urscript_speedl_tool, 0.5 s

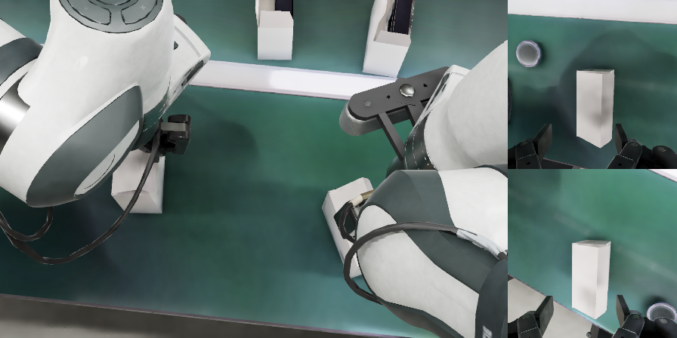R 144 704 149, -16 99 -6, 92 17 36, 72. L -152 704 228, -17 99 0, 99 17 0, 72. Camera 852, 0 96 28, 100 0 0

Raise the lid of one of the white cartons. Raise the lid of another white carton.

speedl(in_tool([0.026, 0.012, 0.066, 0.29, 0.03, 0.08]), a=5) # right
rq_move(50) # right
speedl(in_tool([0.031, 0.031, 0.062, 0.31, 0.00, 0.02]), a=5) # left
rq_move(49) # left
